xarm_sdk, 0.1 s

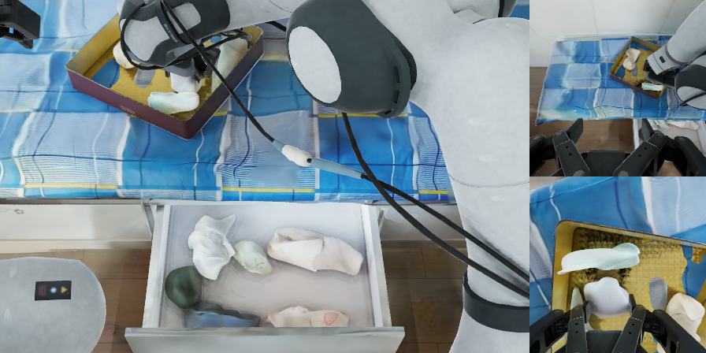R 584 159 45, 14 5 -99, 31 95 9, 57. L 347 338 344, 48 0 -88, 0 -100 0, 89. Camera -199 -3 851, 57 1 -82, 2 -100 0
right.set_servo_cartesian([584.5, 158.8, 45.0, 174.7, 6.6, 161.4])
right.set_gripper_position(540)
left.set_servo_cartesian([346.9, 337.9, 343.8, 179.9, -28.9, -0.1])
left.set_gripper_position(845)

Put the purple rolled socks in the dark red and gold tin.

right.set_servo_cartesian([593.7, 164.6, 28.8, 173.4, 6.9, 161.3])
right.set_gripper_position(166)
